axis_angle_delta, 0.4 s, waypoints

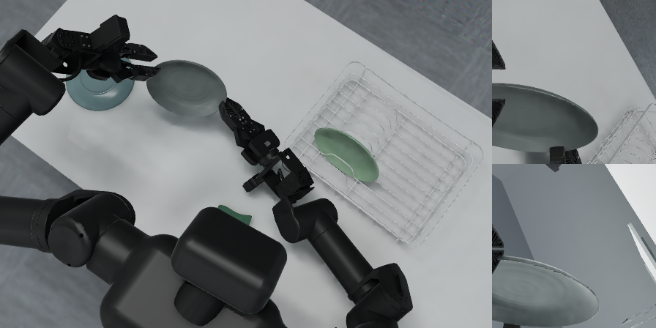R 397 240 176, 28 95 12, -85 19 49, 3. L 356 397 285, 54 -39 -74, -65 -76 -8, 27. Camera 26 -74 1433, 22 15 -96, 56 -83 0

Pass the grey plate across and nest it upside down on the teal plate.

right position: 0.0 0.0 0.0; rotation: -0.41 0.83 -0.38 0.1; gripper: 0.0
left position: 0.8 -0.7 -1.2; rotation: -0.40 0.50 -0.77 0.2; gripper: 2.2
